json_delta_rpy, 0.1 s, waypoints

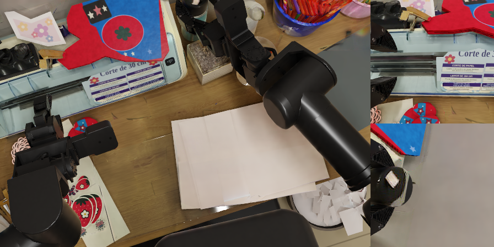R 573 -130 171, 88 24 -42, 26 -96 0, 54. L 435 228 153, 64 0 -77, -77 1 -64, 40. Camera 150 23 1172, 16 -5 -98, -31 -95 0

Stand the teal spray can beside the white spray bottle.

{"right": {"position": {"x": -0.3, "y": 0.0, "z": -5.3}, "rotation": {"roll": 0.1, "pitch": -0.2, "yaw": 0.0}, "grip": 0.13}, "left": {"position": {"x": 0.1, "y": -0.4, "z": -0.1}, "rotation": {"roll": -0.1, "pitch": 0.3, "yaw": 0.0}}}
